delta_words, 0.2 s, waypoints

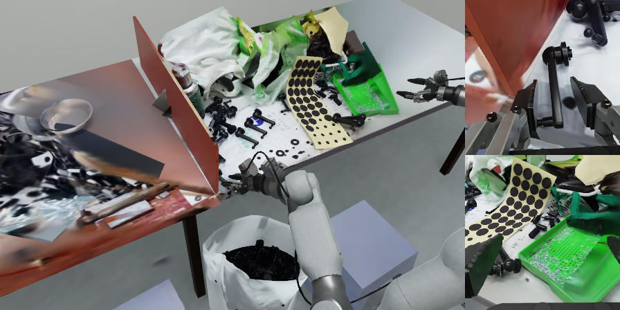R 604 815 1120, -75 25 61, 64 3 77, 100. L -21 948 792, -66 54 51, 61 1 79, 33. Camera 972, 0 72 69, 100 0 0

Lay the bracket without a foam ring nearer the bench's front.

L left 6 down 11 away 6 tipaway 0 close 5
